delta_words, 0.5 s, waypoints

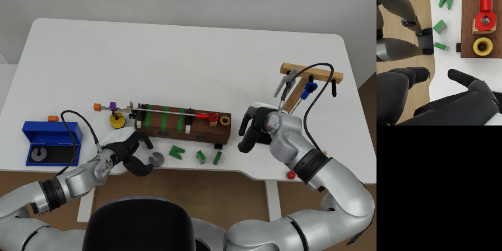R 186 734 338, -31 93 -20, 9 24 97, 28, tips -10 89 192, -11 134 194, -17 98 120, -37 101 116, -58 102 120. L -70 829 318, 57 82 2, -5 1 100, 49, tips -5 71 201, -4 136 206, 5 92 125, 26 97 121, 46 100 126. Camera 868, 5 89 45, 100 -5 0

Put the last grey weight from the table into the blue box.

R right 0 tipaway 0 open 5t500501500i500500500 L right 18 down 21 tipaway 0 open 7i500499500l500500500
